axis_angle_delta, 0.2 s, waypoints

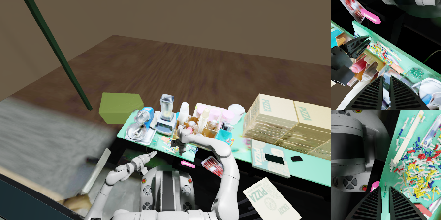R 536 -117 31, 0 0 -100, 100 -5 0, 15. L 483 115 160, 66 -54 -52, 16 78 -61, 14. Camera -47 35 1247, 68 -1 -73, -1 -100 1

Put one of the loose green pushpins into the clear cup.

right position: 0.1 0.4 -0.4; rotation: 0.84 -0.50 -0.20 0.2
left position: 0.0 0.0 0.0; rotation: 0.67 0.61 0.42 0.1; gripper: 1.5
